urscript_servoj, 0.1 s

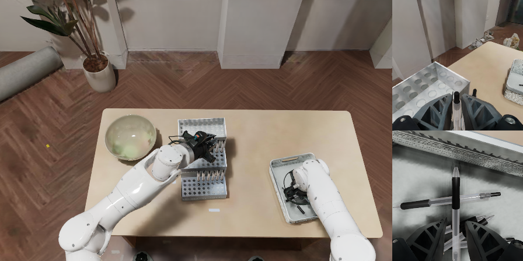R joints -7 -45 -19 -56 -4 -14 63, 515 -389 36, 6 -10 -99, 88 47 0, 22. L joints 23 -60 -22 -81 -68 34 2, 629 -28 265, 64 -60 -48, -69 -72 -2, 9. Camera 68 8 1300, 50 2 -87, 6 -100 0
servoj([-0.1269, -0.7826, -0.3358, -0.9718, -0.0715, -0.2472, 1.0976]) # right
rq_move(188) # right
servoj([0.3980, -1.0476, -0.3908, -1.4094, -1.1945, 0.5935, 0.0383]) # left
rq_move(228) # left

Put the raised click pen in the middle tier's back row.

servoj([-0.1439, -0.7931, -0.3384, -0.9551, -0.0729, -0.2517, 1.0833]) # right
rq_move(191) # right
servoj([0.4204, -1.0522, -0.3745, -1.3898, -1.1773, 0.5597, 0.0261]) # left
rq_move(255) # left
